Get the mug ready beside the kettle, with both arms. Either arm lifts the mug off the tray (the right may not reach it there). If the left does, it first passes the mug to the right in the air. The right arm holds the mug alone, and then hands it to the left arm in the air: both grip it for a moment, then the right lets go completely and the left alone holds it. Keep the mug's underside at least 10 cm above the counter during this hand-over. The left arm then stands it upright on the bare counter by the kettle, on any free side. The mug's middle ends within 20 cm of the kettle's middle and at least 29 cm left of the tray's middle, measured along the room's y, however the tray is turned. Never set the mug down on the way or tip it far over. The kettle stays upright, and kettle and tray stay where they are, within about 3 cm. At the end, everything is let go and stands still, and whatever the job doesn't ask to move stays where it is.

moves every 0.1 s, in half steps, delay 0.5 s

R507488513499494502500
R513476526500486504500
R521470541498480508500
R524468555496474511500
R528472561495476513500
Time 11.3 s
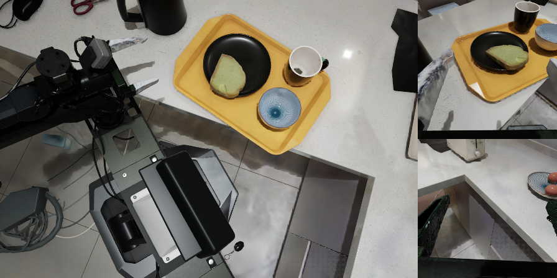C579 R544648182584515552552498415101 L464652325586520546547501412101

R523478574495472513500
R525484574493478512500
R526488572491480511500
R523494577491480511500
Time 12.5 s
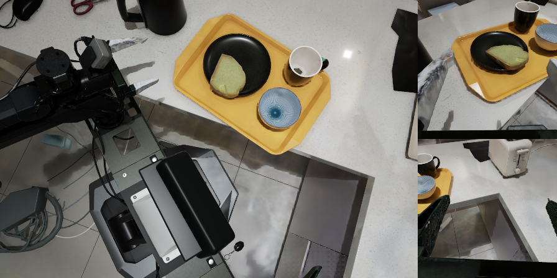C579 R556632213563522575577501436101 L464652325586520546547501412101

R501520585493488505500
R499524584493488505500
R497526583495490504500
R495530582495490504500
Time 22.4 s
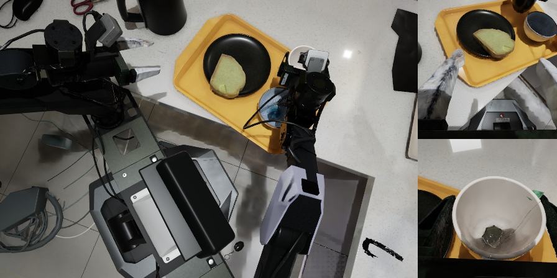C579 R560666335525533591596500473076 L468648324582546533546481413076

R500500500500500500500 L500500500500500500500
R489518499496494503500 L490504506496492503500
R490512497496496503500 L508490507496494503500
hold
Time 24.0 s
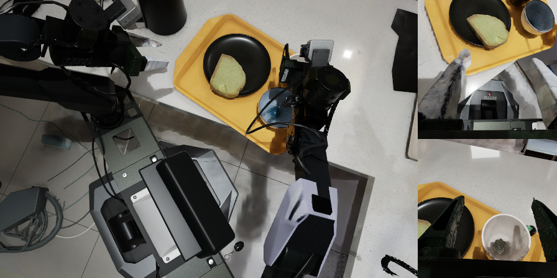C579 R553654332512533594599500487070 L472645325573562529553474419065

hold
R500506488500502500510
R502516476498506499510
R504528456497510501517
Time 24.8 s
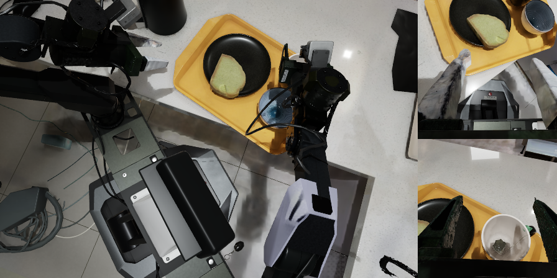C579 R553656331514533593599500486079 L472645325573562529553474419065

R504516468
R504520472500504500500
R504526472
R501524478500504500500
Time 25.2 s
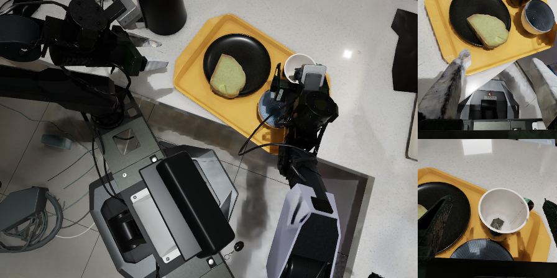C579 R553663320520534592598499479099 L472645325573562529553474419065

R502520485
R502518492
R503520495499502502500
R503522495
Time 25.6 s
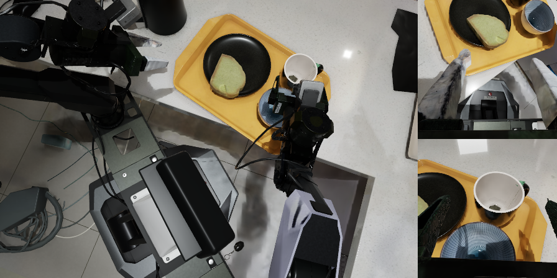C579 R554667315522534591597499476100 L472645325573562529553474419065

R503524495
R505524496
R502518497
R501512498
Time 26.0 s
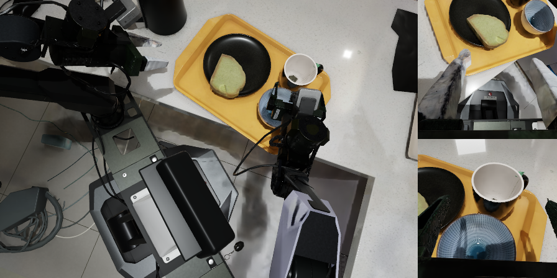C579 R554669313524533591597499475100 L472645325573562529553474419065

R501506498
R501504498
R501504498
R501504498
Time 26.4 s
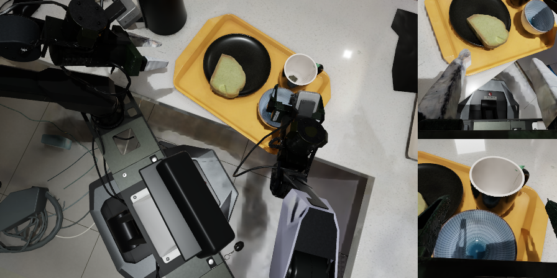C579 R554673313524534591597499475100 L472645325573562529553474419065

hold
R501504498
R501504498
R501504498
R501504498
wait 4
R502510508
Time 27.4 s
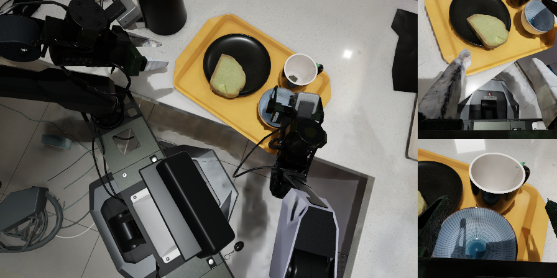C579 R554673313524534591597500475100 L472645325573562529553474419065

R504520518500502500500
R508536530
R508548539
R510550547
R512548548
R508534532
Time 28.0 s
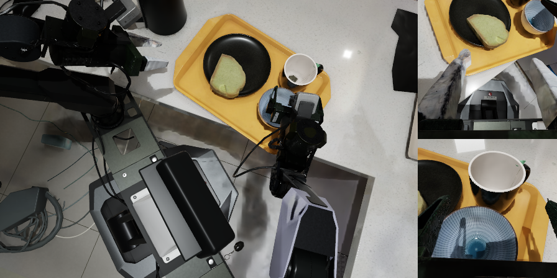C579 R555674314525533591597500474100 L472645325573562529553474419065

R505528528
R506522531
R508516532
R505518524
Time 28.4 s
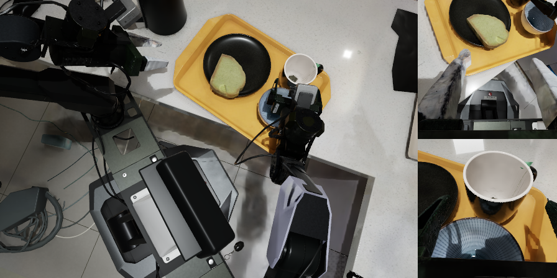C579 R557680322525533591596500473100 L472645325573562529553474419065

R503518520
R502514517
R503512515
R504510514
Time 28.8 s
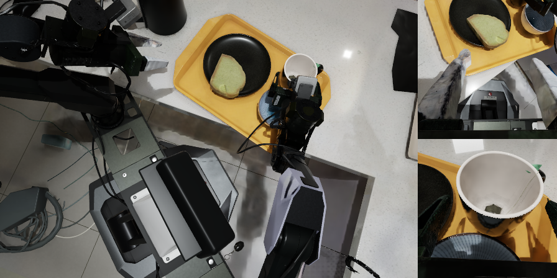C579 R558683328525534591596500473100 L472645325573562529553474419065

R503510515
R502508513
R501506507498500499470
R499506502498500499470
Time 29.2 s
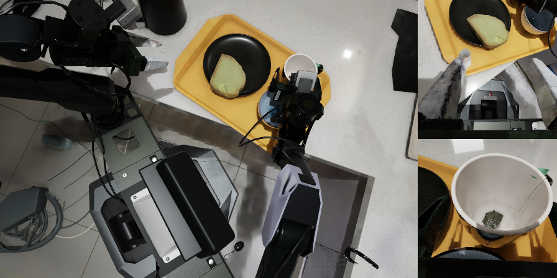C579 R559685331525534591596500473100 L472645325573562529553474419065

R499500502500500500482
R497500501500500500483
R497500501500500500483
R497500501500500500483
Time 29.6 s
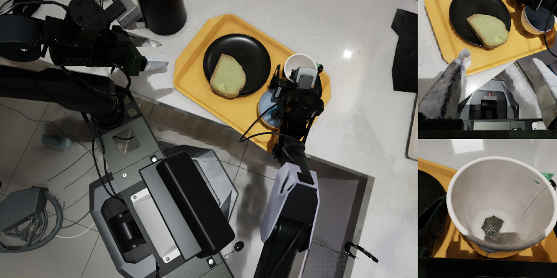C579 R560687333525534590596500473089 L472645325573562529553474419065

hold
hold
hold
hold
hold
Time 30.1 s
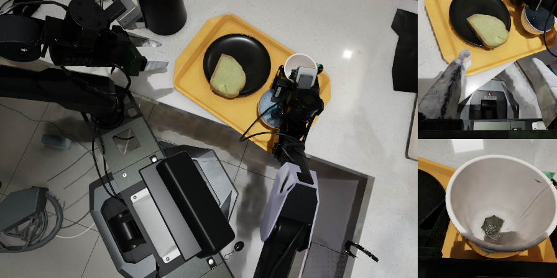C579 R560687333525534590596500473087 L472645325573562529553474419065

R500482500 L507494499498500503471
R500464500 L513488501496500507471
R498440499 L521484500494498510484
R496412500503496499490 L523484499491496511500
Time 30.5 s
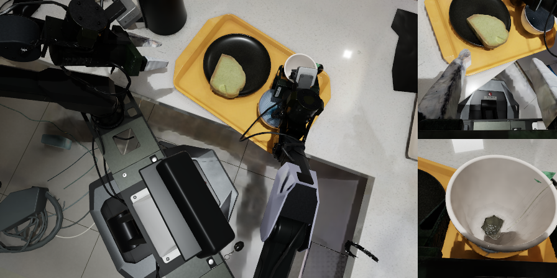C579 R560687333525534590596500473087 L472645325573562529553474419065

R495408504508496498490 L521488496495502509500
R493384508514496496490 L521488500495500509500
R490374506514492496490 L522486498493498512500
R488382505513492498490 L523488499496496511500
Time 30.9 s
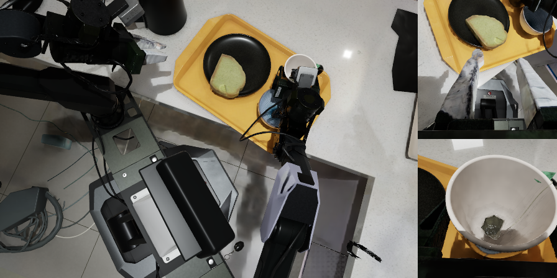C579 R560686332525538589596499473087 L474642325571564529556474421037

R486376501514490496490 L525488496498498512500
R479374497514486496490 L528488491496500511500
R480382495513488498490 L529488493497500510500
R474384493513484498490 L529492493499500511500
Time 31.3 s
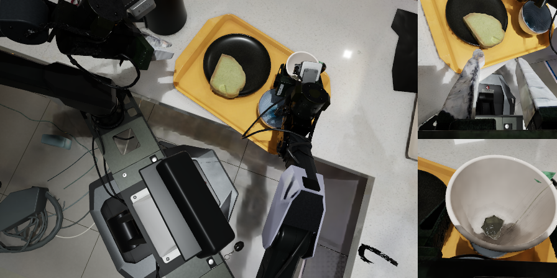C579 R558678331522541588597499476087 L478639325567570526557474422037

R466384488513478498490 L529492493498498512500
R472398489513484498490 L525494491499498511500
R465406485514480496490 L530494492500498509500
R453414478513472498490 L535494487500500512500
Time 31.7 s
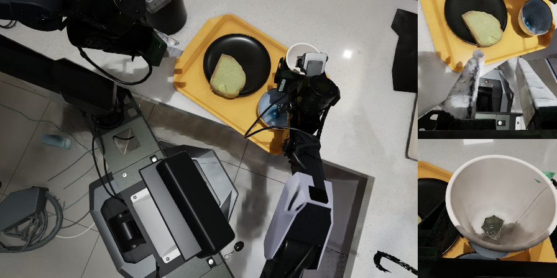C579 R555665330516540590598500482087 L483636324561575525560476424037

R442426472510466499490 L541494484501498514500
R439430470511466497490 L543498480501498514500
R439442470513466498490 L544502479502500513500
R435452468512464500490 L541502479503500511500
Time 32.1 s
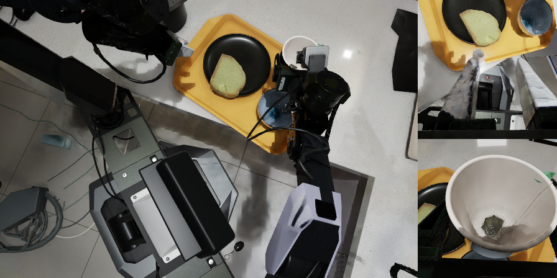C579 R549655327504539592600500496087 L488635322556579525563479425037

R438462468510464499490 L539506479503500511500
R445466472510468499490 L537508479504500509500
R464466482510478499490 L526508487503500506500
R468470487510482499490 L519508490503500506500
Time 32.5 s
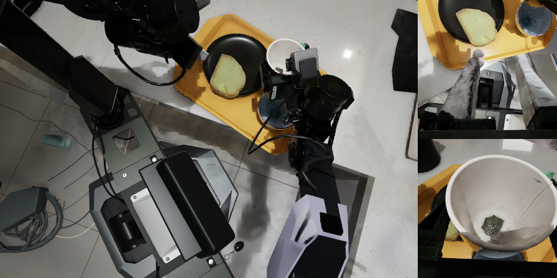C579 R537651322482539590598501519087 L496634320549583526566485426037

R468472487510482499490 L516508493
R468474487509482500490 L517510491
R474474490509486500490 L513510493503498504500
R485472494508492498490 L509504496
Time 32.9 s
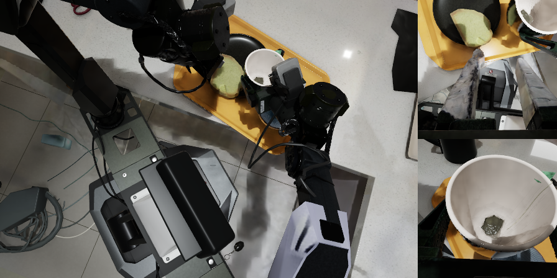C579 R526651316463539584592502539087 L502635316544585528566490426037

R487470495508492498490 L506506497
R484468496510490499490 L505508498
R482470495510490499490 L507508499
R482472495509490500490 L507510499
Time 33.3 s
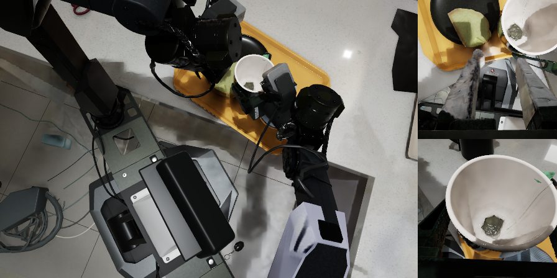C579 R521652313454538580587503549087 L505636315542586529567492427037

R482474495509490500490 L506512501503500504500
R488472498510492499490 L504510500
R491472500507496499490 L502506501
R495472502507498499490
